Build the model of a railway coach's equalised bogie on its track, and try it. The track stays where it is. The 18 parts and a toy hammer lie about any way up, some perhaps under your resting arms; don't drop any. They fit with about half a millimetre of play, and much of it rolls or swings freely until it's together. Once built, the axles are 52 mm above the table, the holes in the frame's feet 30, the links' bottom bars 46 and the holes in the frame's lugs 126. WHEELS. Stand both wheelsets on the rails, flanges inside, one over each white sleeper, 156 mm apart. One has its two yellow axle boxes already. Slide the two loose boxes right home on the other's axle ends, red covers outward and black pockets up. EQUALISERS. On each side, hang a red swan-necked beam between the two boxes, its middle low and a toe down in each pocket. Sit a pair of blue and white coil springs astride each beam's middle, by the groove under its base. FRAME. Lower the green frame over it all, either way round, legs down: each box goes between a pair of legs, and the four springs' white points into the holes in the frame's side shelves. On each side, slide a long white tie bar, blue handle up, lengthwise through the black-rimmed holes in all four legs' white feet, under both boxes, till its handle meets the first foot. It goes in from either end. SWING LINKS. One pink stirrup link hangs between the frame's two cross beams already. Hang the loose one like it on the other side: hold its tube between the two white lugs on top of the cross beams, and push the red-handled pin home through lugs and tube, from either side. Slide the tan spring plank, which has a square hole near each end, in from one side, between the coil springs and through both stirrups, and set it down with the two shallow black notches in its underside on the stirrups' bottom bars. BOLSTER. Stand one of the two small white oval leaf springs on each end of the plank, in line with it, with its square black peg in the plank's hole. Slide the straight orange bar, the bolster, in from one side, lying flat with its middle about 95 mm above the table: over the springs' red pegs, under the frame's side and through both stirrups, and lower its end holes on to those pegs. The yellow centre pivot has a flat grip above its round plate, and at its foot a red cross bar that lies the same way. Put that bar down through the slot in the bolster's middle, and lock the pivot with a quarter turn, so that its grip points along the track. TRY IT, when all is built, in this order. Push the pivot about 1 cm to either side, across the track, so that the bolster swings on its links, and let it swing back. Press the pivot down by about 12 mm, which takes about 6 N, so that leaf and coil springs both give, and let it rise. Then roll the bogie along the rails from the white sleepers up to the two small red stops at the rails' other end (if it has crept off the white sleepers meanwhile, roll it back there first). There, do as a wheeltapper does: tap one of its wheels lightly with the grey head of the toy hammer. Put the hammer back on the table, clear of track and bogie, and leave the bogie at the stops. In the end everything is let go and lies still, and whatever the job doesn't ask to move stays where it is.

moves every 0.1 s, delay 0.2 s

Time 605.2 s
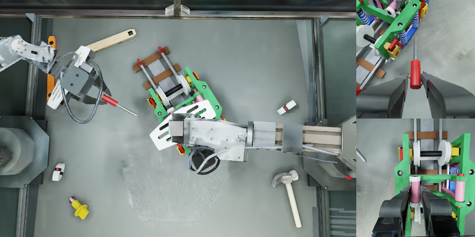C583 R506681274487597522586500551013 L465672285560572464552500586013

L517499524488516491490
L518500522489516490490
L524505520491517490490
L530508517492517490490
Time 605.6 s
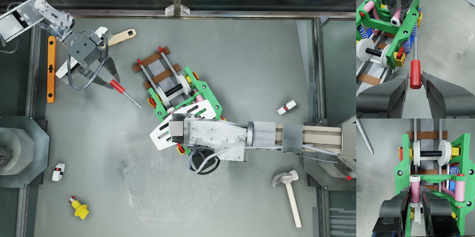C583 R506681274487597522586500551013 L471672295555560442571503571013

L532511512494515492490
L529510507495511494490
L526508503497509495490
L519505502498506496490
